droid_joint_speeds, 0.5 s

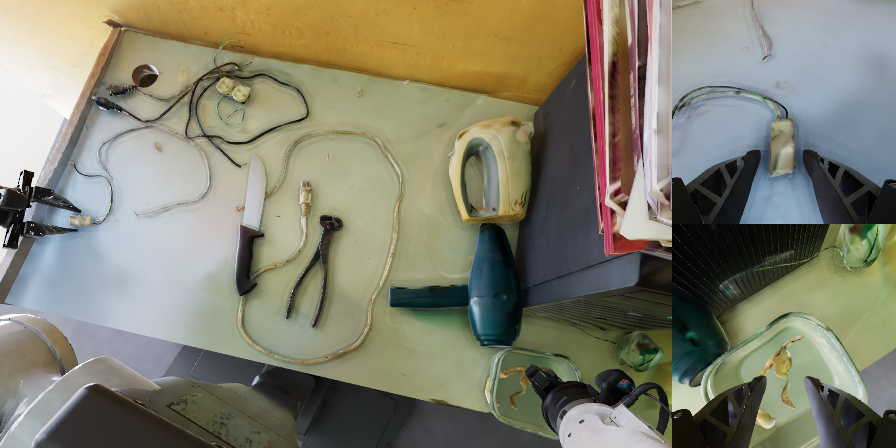R joints 68 -61 -129 -133 151 -7 0, 246 -408 113, 29 -10 -95, -34 -94 -1, 34. L joints 156 -23 -127 -68 -30 -34 -71, 162 514 14, 23 -57 -79, -93 -37 0, 36. Camera 174 -69 842, 24 11 -97, 42 -91 0

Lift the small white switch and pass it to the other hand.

[0.00, 0.00, 0.00, 0.00, 0.00, 0.00, 0.00, 0.57, -0.01, 0.01, 0.01, 0.01, 0.00, -0.01, 0.00, 1.00]
